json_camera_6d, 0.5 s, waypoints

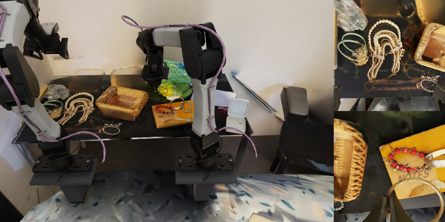R -47 -99 959, -4 63 77, 99 12 -5, 3. L -414 -200 840, 0 36 93, 100 -2 1, 90. Camera 713, -1 -75 -66
{"right": {"position": [-0.047, -0.099, 0.959], "rotation": [0.120, -0.766, 0.632, 0.992, 0.115, -0.048], "gripper": 0.003}, "left": {"position": [-0.414, -0.200, 0.840], "rotation": [-0.026, -0.932, 0.362, 1.000, -0.024, 0.010], "gripper": 0.090}}

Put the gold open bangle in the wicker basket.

{"right": {"position": [-0.176, -0.121, 0.991], "rotation": [0.022, -0.749, 0.663, 0.994, 0.084, 0.062], "gripper": 0.000}, "left": {"position": [-0.414, -0.200, 0.840], "rotation": [-0.026, -0.932, 0.362, 1.000, -0.024, 0.010], "gripper": 0.090}}
